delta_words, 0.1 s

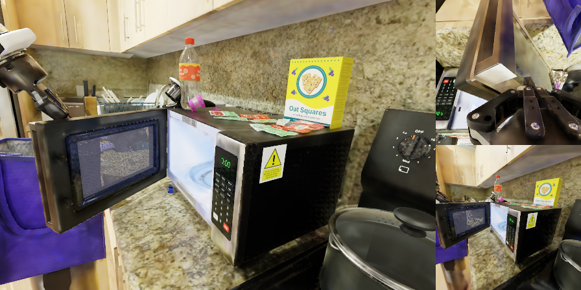R -341 128 527, 51 82 27, -46 0 89, 0. Camera 391, 2 28 96, 100 -7 0

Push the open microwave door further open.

R right 31 down 3 near 16 tipaway 0 close 1
